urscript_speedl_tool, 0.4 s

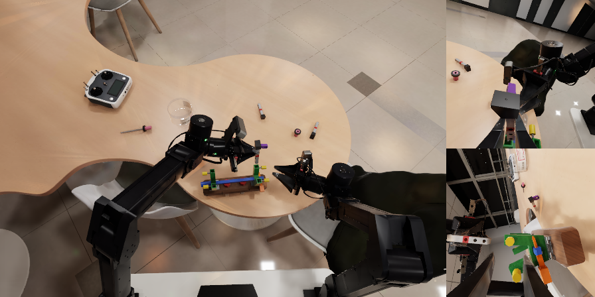R 172 752 320, -91 13 40, 3 97 -26, 30. L 91 673 353, 97 25 3, 10 -30 -95, 10. Camera 877, -1 88 48, 100 1 0

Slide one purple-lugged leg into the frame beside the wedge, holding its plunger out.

speedl(in_tool([0.000, -0.001, -0.001, 0.00, 0.00, 0.00]), a=5) # right
rq_move(166) # right
speedl(in_tool([-0.021, 0.001, 0.006, -0.01, 0.01, 0.01]), a=5) # left
rq_move(255) # left
